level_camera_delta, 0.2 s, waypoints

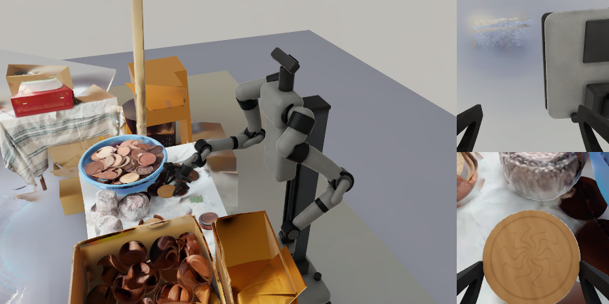R -264 1184 1434, -61 71 -35, -51 -1 86, 85. L 233 1423 1148, -9 100 -2, -24 0 97, 89. Base. Camera 1256, 0 56 83, 100 0 0

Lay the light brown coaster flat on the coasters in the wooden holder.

R503488469498499500495 L500500500500500500500 B500500500
